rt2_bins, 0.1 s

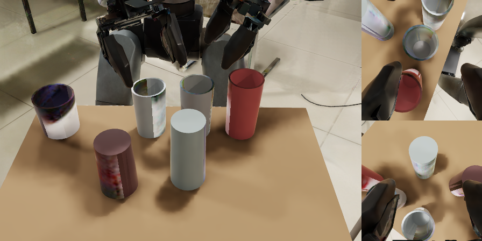R 364 -62 84, 56 31 -77, 47 -88 -2, 69. L 295 37 74, 12 -48 -87, -97 -24 -1, 64. Camera 806 -57 374, -75 5 -66, 8 100 -1

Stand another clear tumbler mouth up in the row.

0 131 130 127 128 128 128 20 126 129 128 128 128 128 37
